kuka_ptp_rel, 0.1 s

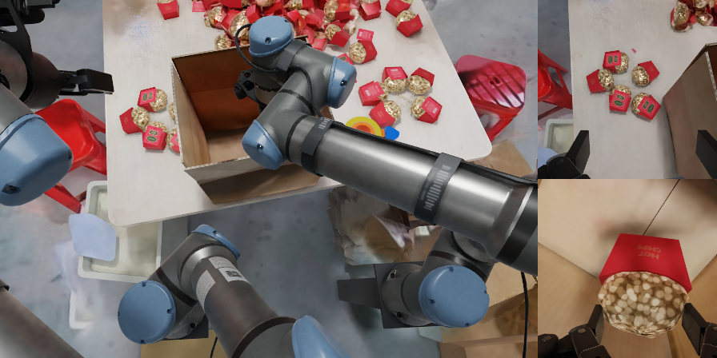R joints -38 -100 -103 -75 96 9, 386 24 171, -16 -4 -99, 67 -74 -8, 67. L joints -45 -53 -110 -85 70 39, 372 363 435, 49 0 -87, 2 -100 1, 87. Camera 39 54 879, 33 0 -94, -5 -100 -1

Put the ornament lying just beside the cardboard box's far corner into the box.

R: PTP_REL {A1 0.40, A2 -1.79, A3 0.11, A4 -1.28, A5 -0.69, A6 -0.01}
R: GRIP(51.8)
